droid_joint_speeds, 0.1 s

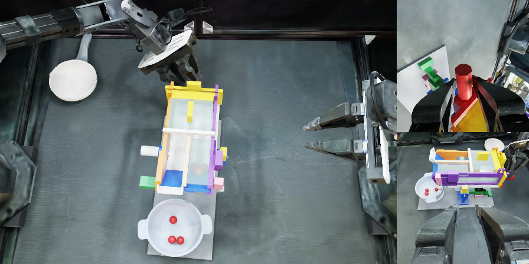R joints -10 -55 49 7 35 -8, 29 -192 306, 8 87 -48, 100 -8 1, 20. L joints 41 23 4 -54 56 -12, 211 3 127, -34 -65 -68, -1 -72 69, 20. Camera -173 -23 868, 35 2 -94, 2 -100 -1

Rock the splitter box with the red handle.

[0.00, 0.00, 0.00, 0.00, 0.00, 0.00, 0.65, 0.02, 0.11, -0.05, -0.07, 0.09, -0.01, 0.71]
